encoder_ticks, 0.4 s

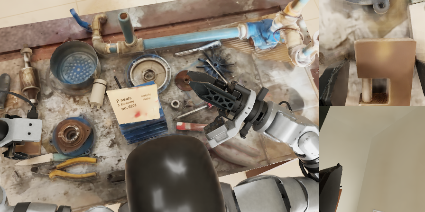R joints -4 -61 -32 -51 -27 -20 12, 215 -72 273, 57 79 23, -56 17 81, 79. L joints -106 89 -123 32 -34 -34 -75, 243 308 20, -6 -24 -97, -98 19 1, 64. Camera 8 33 768, 33 -7 -94, -21 -98 0
2007,1354,1686,1469,1743,1826,2185,79,846,3063,646,2411,1660,1660,1199,64

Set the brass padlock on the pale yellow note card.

2007,1354,1686,1469,1743,1826,2185,80,846,3063,646,2411,1662,1660,1197,40
